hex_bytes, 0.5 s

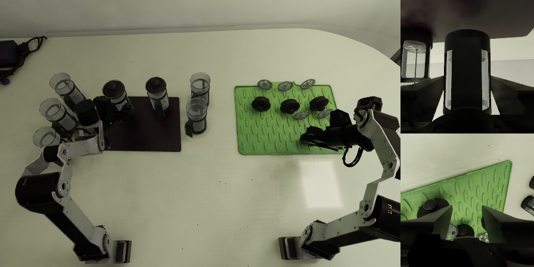R 339 745 321, -41 87 26, -89 -45 9, 47. L -296 759 484, 17 43 89, -98 0 19, 69. Camera 867, -1 91 42, 100 1 0

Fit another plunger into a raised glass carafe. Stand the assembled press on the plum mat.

7874DF7AC87462A58D7568C1A8A9D97167E2799AFE
